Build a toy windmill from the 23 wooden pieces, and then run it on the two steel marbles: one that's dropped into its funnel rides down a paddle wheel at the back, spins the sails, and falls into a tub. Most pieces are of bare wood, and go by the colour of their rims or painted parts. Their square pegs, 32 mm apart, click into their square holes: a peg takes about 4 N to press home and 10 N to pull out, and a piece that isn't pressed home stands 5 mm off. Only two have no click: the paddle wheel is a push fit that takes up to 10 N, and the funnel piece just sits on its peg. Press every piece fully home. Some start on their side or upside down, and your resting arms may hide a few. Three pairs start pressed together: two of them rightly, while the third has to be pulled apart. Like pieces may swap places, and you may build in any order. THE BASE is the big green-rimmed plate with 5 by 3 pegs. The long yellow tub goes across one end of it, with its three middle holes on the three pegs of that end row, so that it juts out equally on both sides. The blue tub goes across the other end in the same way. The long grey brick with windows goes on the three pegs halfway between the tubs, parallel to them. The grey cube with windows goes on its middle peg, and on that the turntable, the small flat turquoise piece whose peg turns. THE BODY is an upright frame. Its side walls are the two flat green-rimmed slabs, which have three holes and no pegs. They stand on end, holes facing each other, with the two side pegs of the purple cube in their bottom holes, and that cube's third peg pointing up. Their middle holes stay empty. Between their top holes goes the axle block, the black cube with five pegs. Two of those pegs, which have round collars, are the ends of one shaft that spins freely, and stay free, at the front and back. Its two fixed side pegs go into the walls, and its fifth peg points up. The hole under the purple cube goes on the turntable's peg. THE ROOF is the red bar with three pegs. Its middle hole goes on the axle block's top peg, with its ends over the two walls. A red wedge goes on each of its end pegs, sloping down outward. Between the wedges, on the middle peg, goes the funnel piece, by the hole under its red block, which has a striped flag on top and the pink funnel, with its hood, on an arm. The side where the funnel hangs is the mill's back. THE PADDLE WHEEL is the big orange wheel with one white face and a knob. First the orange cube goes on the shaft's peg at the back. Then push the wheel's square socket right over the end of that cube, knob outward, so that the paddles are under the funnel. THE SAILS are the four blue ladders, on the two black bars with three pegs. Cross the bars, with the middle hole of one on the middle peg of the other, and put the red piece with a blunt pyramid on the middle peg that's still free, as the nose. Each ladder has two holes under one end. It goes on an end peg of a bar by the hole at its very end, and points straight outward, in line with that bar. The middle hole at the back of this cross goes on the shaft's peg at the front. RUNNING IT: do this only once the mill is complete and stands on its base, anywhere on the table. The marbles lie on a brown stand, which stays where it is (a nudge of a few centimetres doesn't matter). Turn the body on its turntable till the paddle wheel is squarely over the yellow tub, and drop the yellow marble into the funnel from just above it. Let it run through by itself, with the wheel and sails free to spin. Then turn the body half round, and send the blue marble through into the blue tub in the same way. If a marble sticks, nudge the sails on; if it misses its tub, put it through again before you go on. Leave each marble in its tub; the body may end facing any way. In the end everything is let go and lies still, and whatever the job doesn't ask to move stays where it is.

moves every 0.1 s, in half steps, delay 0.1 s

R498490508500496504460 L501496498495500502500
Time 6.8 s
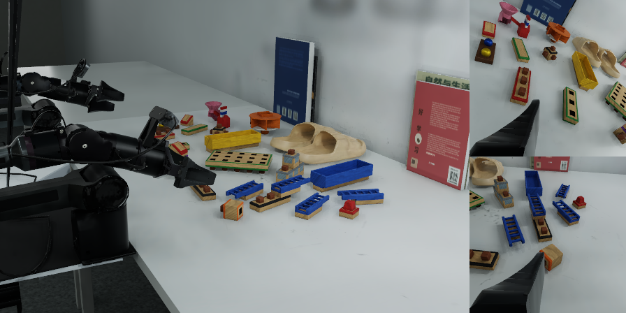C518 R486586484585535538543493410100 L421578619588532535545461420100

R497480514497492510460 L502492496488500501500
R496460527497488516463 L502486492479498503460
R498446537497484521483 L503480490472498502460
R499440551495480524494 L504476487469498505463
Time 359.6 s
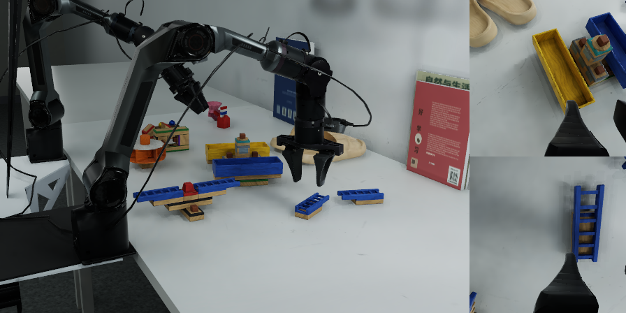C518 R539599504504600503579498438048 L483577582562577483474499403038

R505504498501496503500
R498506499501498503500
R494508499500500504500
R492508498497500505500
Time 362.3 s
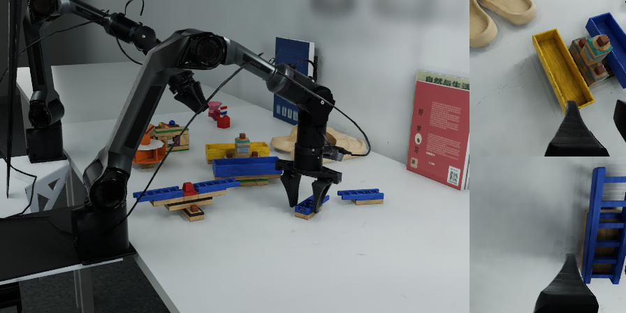C518 R536612502498600501579502439048 L483577582562577483474499403038

R505506503
R505504503501498498460
R505504503501498498460
R504502502501500498467
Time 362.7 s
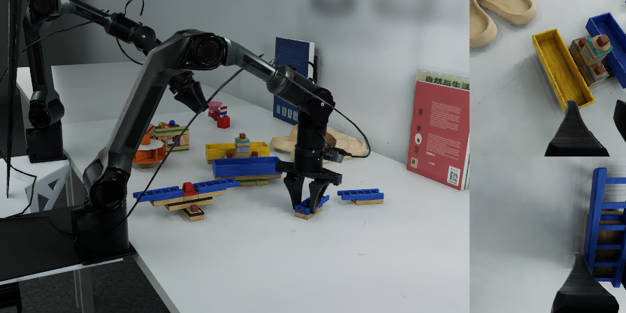C518 R537613503499600501579502439032 L483577582562577483474499403038

R504502502501500498470
R504502502501500498470
R502502501500500500470
hold
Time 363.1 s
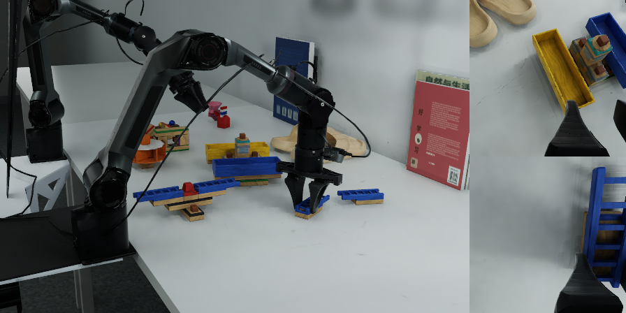C518 R537613503499600501580501439031 L483577582562577483474499403038

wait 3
R497484501500498500490
R494468504500496500490
R479444512501486498490
R464420518501478494490
R439398524502466492490
R419394525502458492490
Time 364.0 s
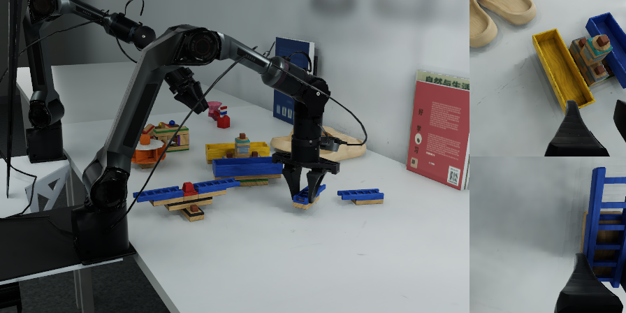C518 R535606505502600502584500446031 L483577582562577483474499403038

R408414519500456496490
R408432515499460497490
R420452509498466499490
R418464509497466501490
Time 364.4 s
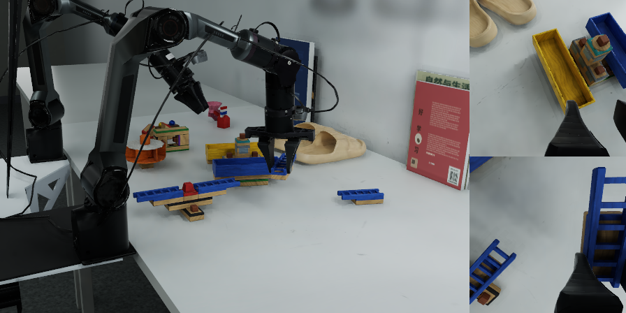C518 R521593511506600505595496469031 L483577582562577483474499403038

R411472508496466503490
R418478504496468504490
R416484503496468504490
R411490501494466504490
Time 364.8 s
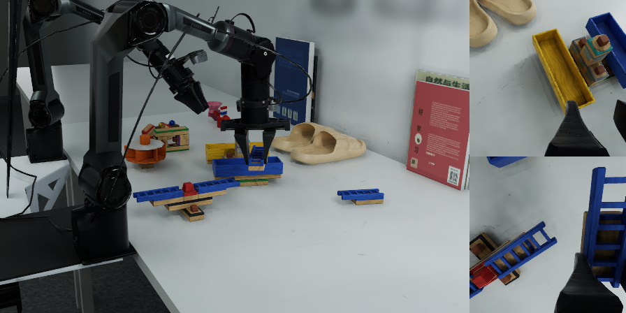C518 R510590513504600504599497487031 L483577582562577483474499403038

R418492500496468504490
R416492499496466504490
R412494497496466504490
R422494495495470502490
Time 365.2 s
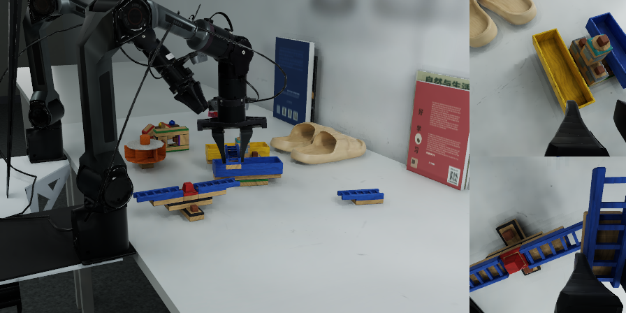C518 R497591515502600503600498507031 L483577582562577483474499403038

R419496496495468502490
R414496498496464503490
R426496497496468503490
R428508493496468503490
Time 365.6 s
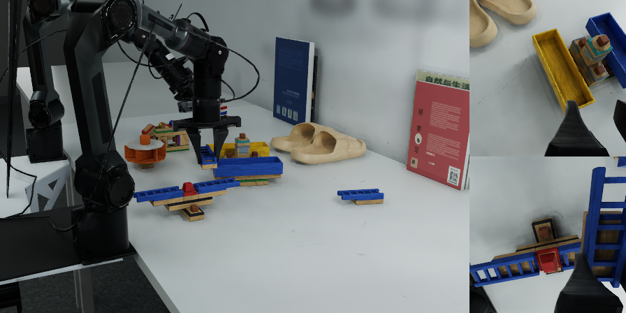C518 R486591517500600502597500523031 L483577582562577483474499403038

R430516492496470503490
R435522492497472501490
R460512496498482499490
R480516495501492498490
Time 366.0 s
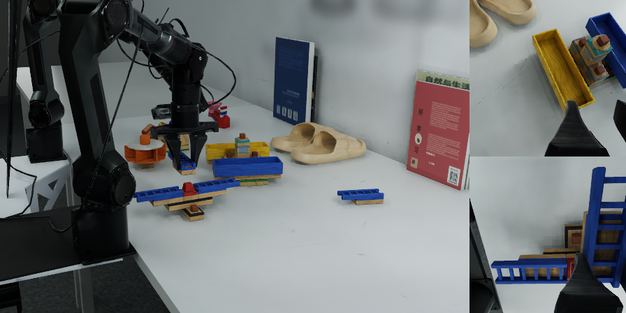C518 R474595516498600499591502540031 L483577582562577483474499403038

R494520495
R496524494
R498522495
R498520495
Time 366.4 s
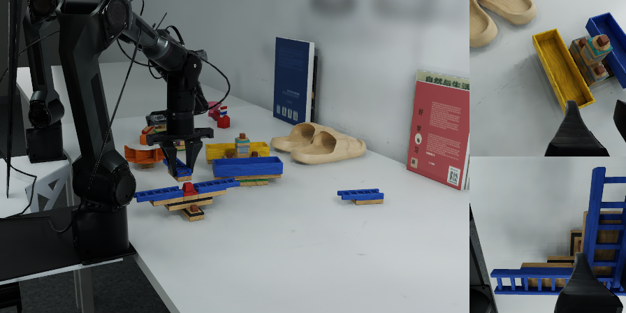C518 R473598516499600500591501541031 L483577582562577483474499403038

R498516495
R496514494
R496516494
R496516494
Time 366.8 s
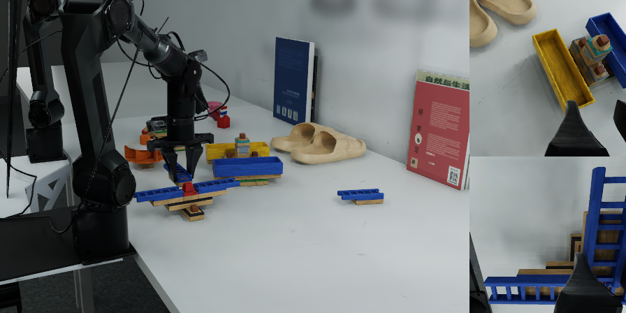C518 R474601517499600500591500541031 L483577582562577483474499403038

R496516494
R496510494
R495504493
R495500493
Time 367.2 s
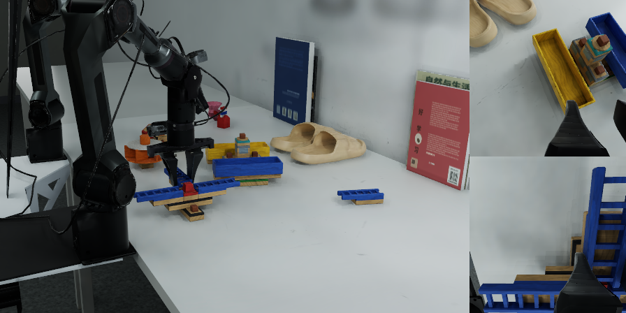C518 R474604517499600500591500541031 L483577582562577483474499403038

R495498493
R496498494
R495498493
R496498494
R496498494
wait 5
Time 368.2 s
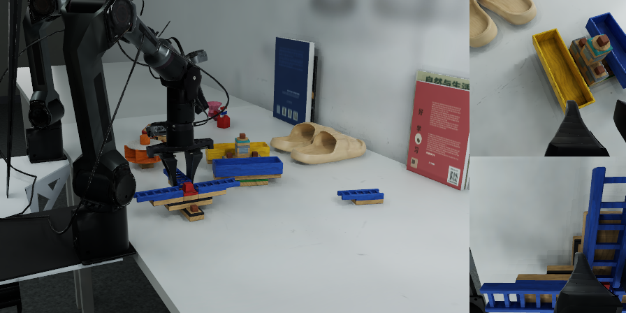C518 R473604516499600500591501541031 L483577582562577483474499403038

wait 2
R500504496
R502508492497500501490
R502508492
R504508496
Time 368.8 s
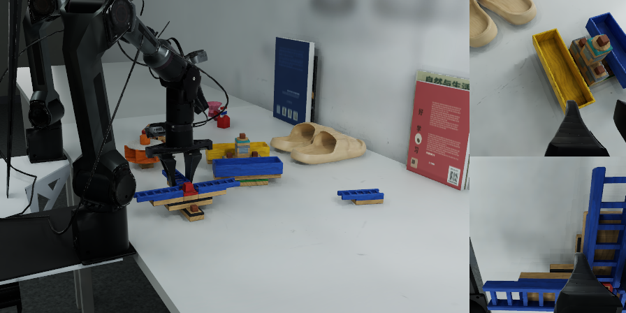C518 R473604515499600499591502542031 L483577582562577483474499403038

R506508496
R505508498
R504506500
R506506501
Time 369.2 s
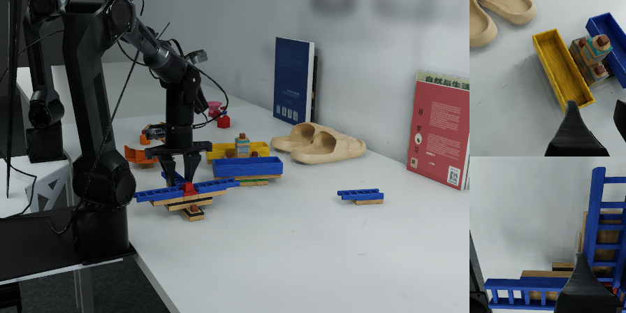C518 R472605514498600498591502542031 L483577582562577483474499403038

R506504501
R506504501
R505504503
R504504502
hold
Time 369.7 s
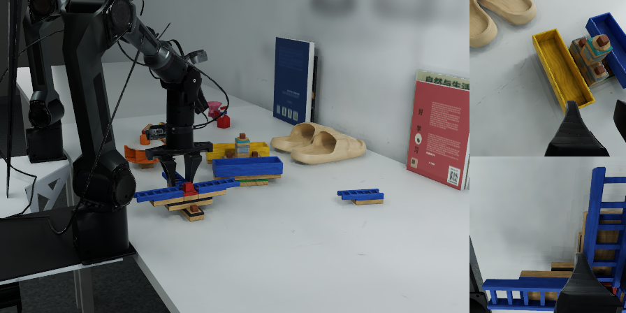C518 R473605514498600498591502542031 L483577582562577483474499403038

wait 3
R502498501
R504498504503500499490
R504500502
hold
hold
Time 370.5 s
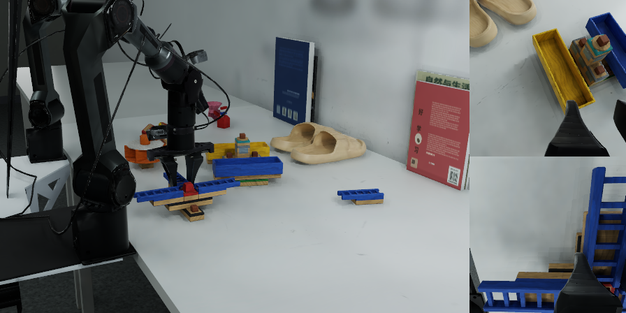C518 R474605514499600499591501542031 L483577582562577483474499403038

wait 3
R498500499
R498502499
R498504499
R500504500
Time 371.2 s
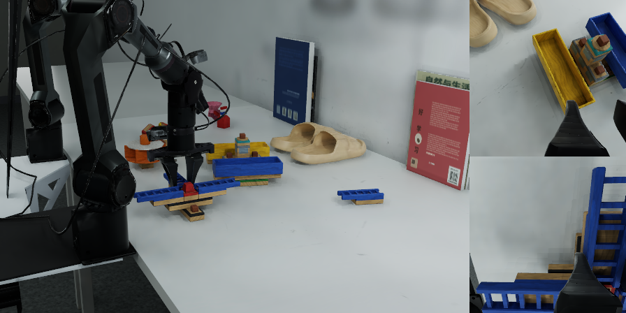C518 R474606514499600499591501542031 L483577582562577483474499403038

R500506500
R500506500
R500508500
R499508502
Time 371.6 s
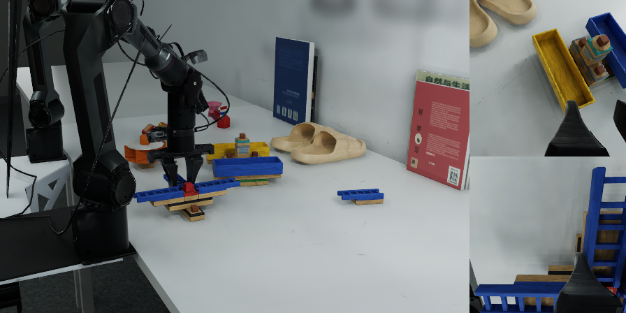C518 R474606514499600500591501542031 L483577582562577483474499403038

R498514499496502503490
R497518496
R495522493494502504490
R493522492494500504490
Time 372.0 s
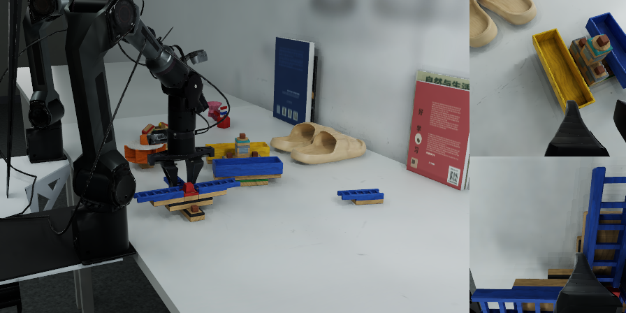C518 R474608514499600499591501542031 L483577582562577483474499403038

R492524489494500504490
R492520489496500504490
R493516492
R496506498499500502490
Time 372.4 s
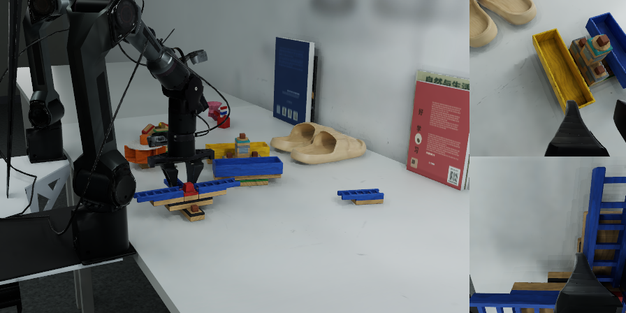C518 R474609514498600499591502542031 L483577582562577483474499403038

R500498504501500498490
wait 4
R501500503500502500514 L491504509501496503509
R501500503500500500509 L485510517499490506509
R501500503500500500507 L471518532499482511506
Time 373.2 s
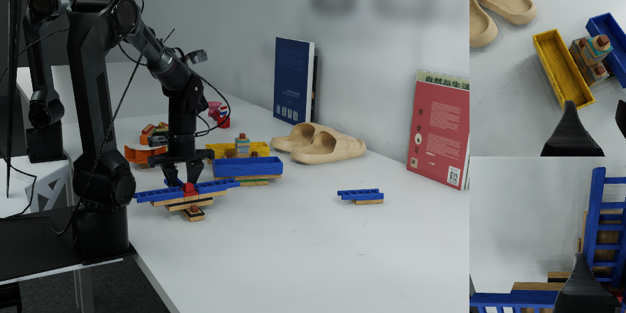C518 R474609514498600499591502541041 L482576583562577484476499403045

L461528543499476515500
R500484500 L448534555499470520500
R500468500 L443536561499466520500
R502466501 L453530550499472515500
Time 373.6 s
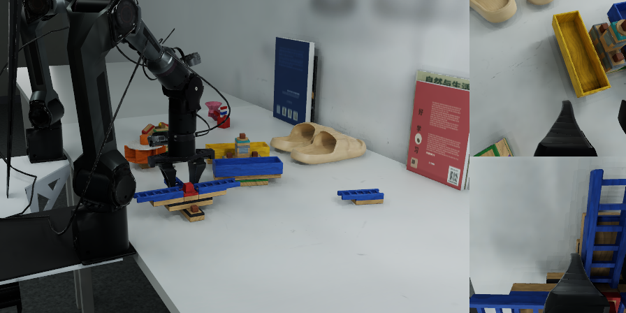C518 R474608515499600499591502541040 L475580591557582493490498400047

R506450501500504500500 L452530552500470513500
R513438502501508498500 L448530557502468514500
R513442500501508498500 L453526550500472513500
R535456502504518497500 L451526554501470512500
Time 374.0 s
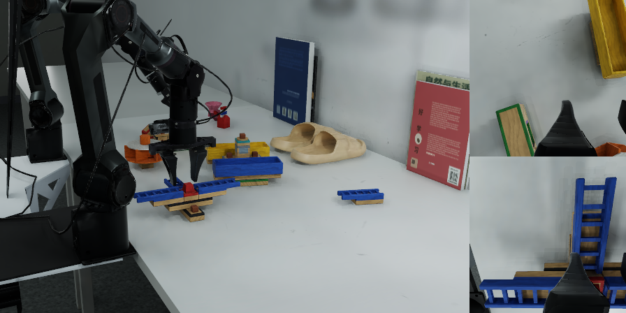C518 R475600516499600500592501539040 L468584600552585502507498400047

R556468503504530497500 L447528558504466511500
R554476504504528497500 L454524549502470510500
R558486504504532497509 L454530553505468509500
R566492501505538498509 L453534559505466509500
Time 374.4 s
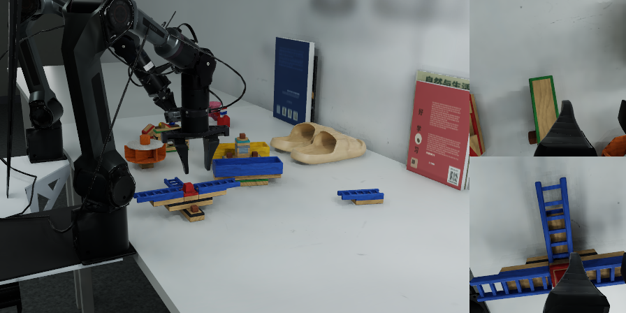C518 R482596517501600503596498526042 L462587607548587511522500402047

R557494501504532500505 L462530550504470506500
R565494503505534498500 L484538537503480504500
R574494508506540496500 L506548525503490504500
R559494507506532496500 L510542516
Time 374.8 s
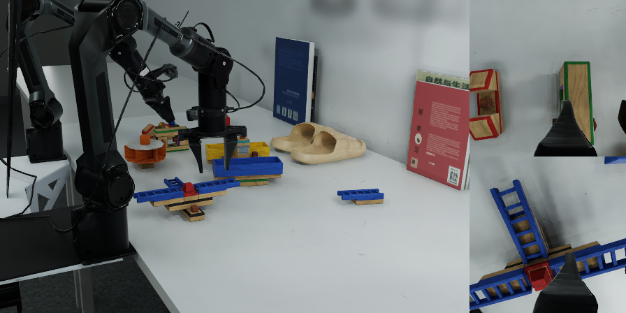C518 R492596517502600504600497508048 L457592615544588519535503407047

R564494507508534497500 L511538510
R572494507509538495500 L511534505
R562494506506532496500 L507528504
R565492508509536495500 L504520502
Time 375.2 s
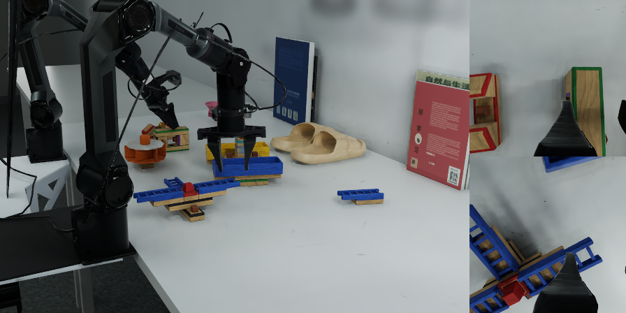C518 R502596518505600507599496489048 L459596617543588521536504407047

R574492508509540495500 L499514502
R563492504506532496500 L497514501
R567492504509534495500 L497514501
R575492506509538495500 L497514501
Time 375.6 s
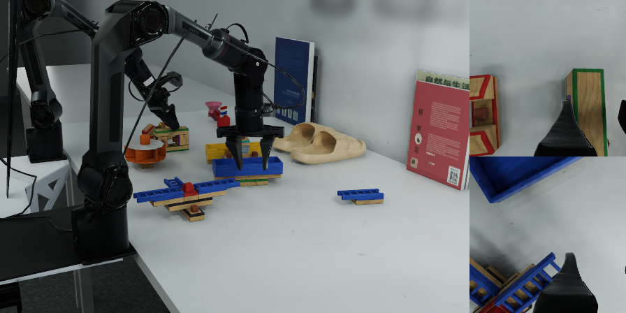C518 R512596519509599509595494468048 L460597617543588521536504407047

R561494503506532496500 L497510501
R567494504507534495500 L498506499
R576492504509538495500
R563492500507530495500
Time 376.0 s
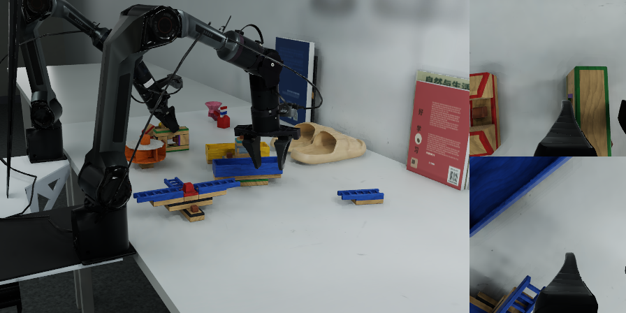C518 R523596521512599510587495450048 L459598617542588520537504407047

R570492499507534495500
R576492500507538495500
R565492499506532496500
R570492494506534496500
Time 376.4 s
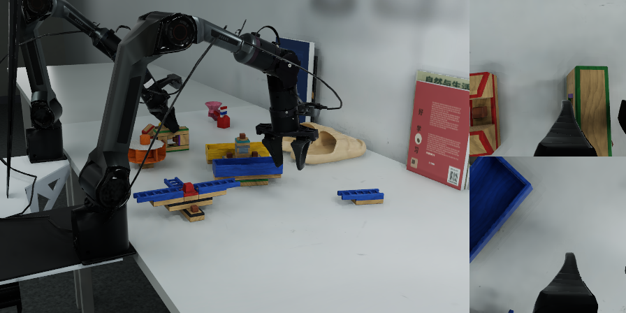C518 R533596522516598512575496434048 L459598617542588520537504407047

R577492493506538496500
R562492492504530496500
R564492492504534497500
R574490494506538496500
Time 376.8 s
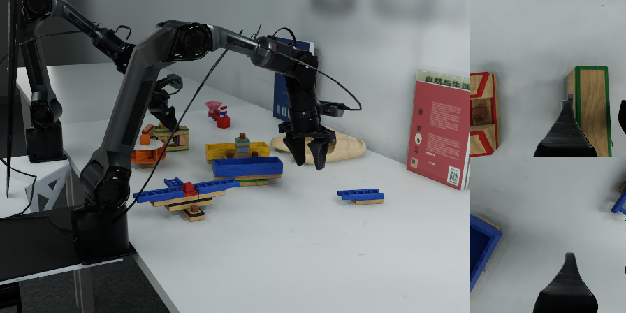C518 R542596523520597512564497423048 L459598617542588520537504407047

R562490492504532497500
R565492490505536498500
R573492492505538498500
R556492490504530497500
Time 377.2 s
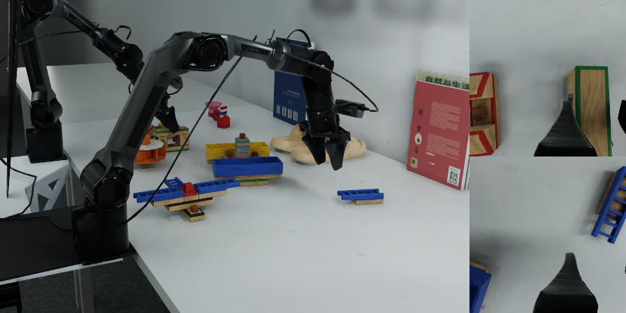C518 R554596524524596512546499411048 L459598617542588521537504407047

R554494486504532497500
R554496486504532497500
R554498486504532497500
R545504482503528499500
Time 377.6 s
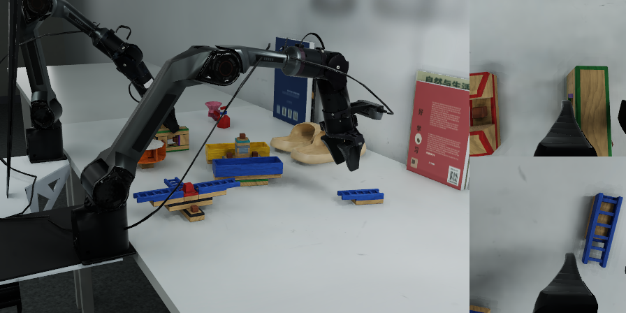C518 R562596524527596510532501405048 L459598617542588521537504407047

R534510481500524500500
R527510482500520500500
R521508484499516502500
R515500483500510500500
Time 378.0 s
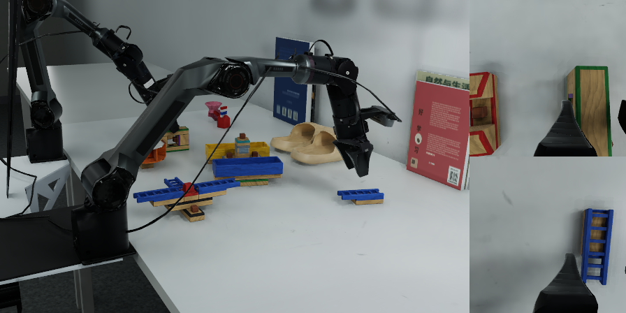C518 R567600524528596508519503402048 L459598617542588521537504407047

R509500482
R506504483497504501500
R505508485
R505510485496502503500
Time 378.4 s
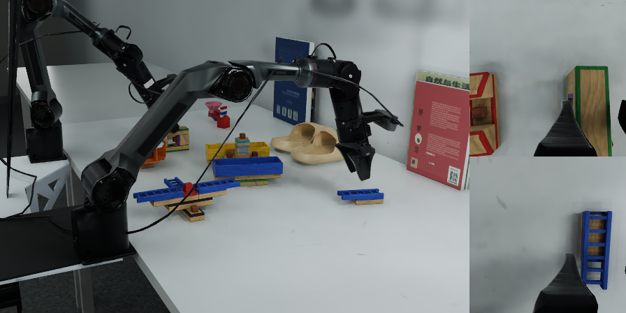C518 R567601523527596508517503401048 L459598617542588521537504407047

R504506487
R504500487
R504494487
R504490487
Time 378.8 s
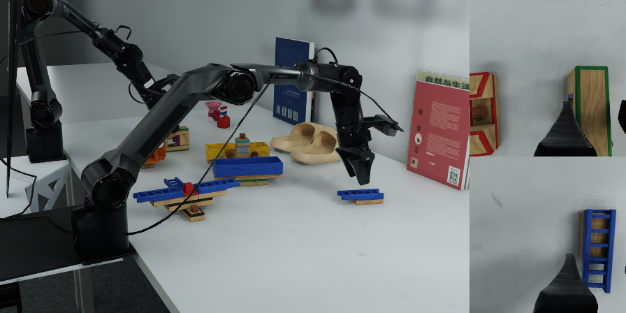C518 R567603523526596507517503401048 L459598617542588521537504407047

R504490487
R504492488
R504492493
R502492496
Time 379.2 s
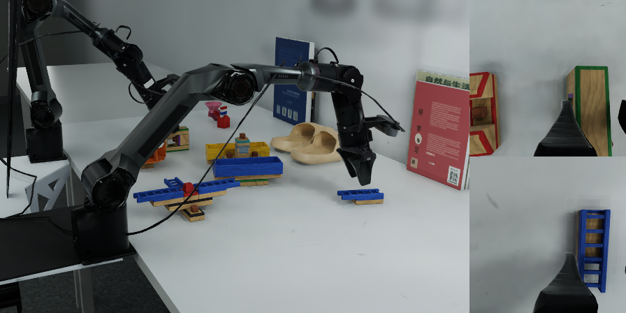C518 R568603521526596506516502401048 L459598617542588521537504407047

R501494498
R500496500
hold
hold
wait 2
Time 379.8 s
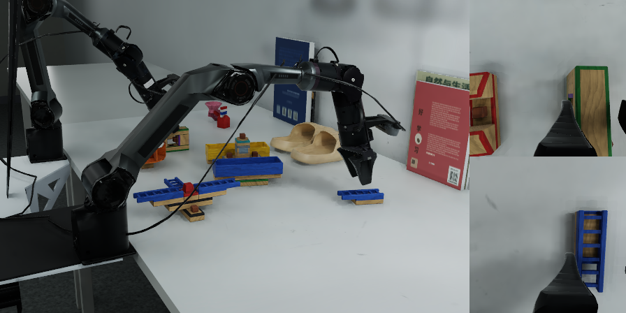C518 R568603521526596506516502401048 L459598617542588521537504407047

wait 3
R504518500
R509532500501500498500
R512538499
R512542499
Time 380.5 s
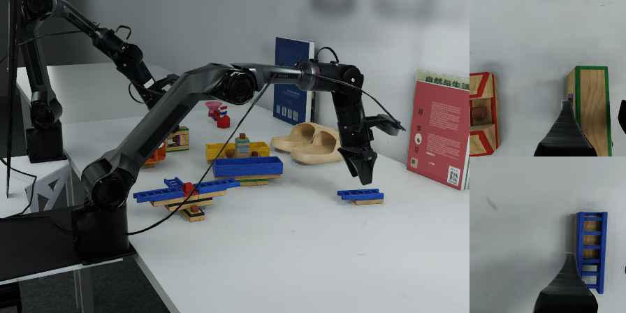C518 R569604521527596506516502401048 L459598617542588521537504407047

R510542498
R509540500
R506538501
R506534501
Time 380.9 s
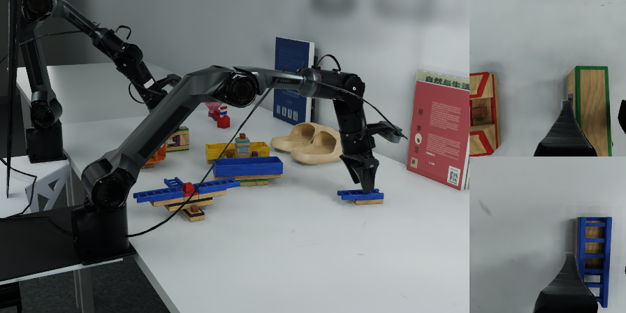C518 R570608521527596507515502401048 L459598617542588521537504407047

R506532501
R506530501
R506528501
R504526500
